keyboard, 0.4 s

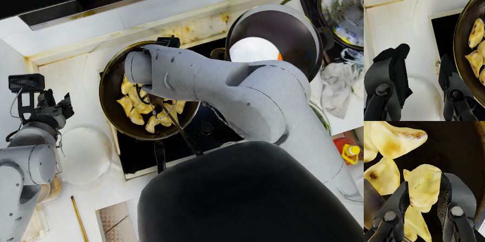R -12 846 283, 26 95 18, 96 -24 -12, 31. L -323 701 193, -7 67 74, 100 0 9, 29. Camera 995, 0 98 18, 100 0 0

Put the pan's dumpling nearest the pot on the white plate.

R> d29 r69 w10 i3 q8 j4 x3
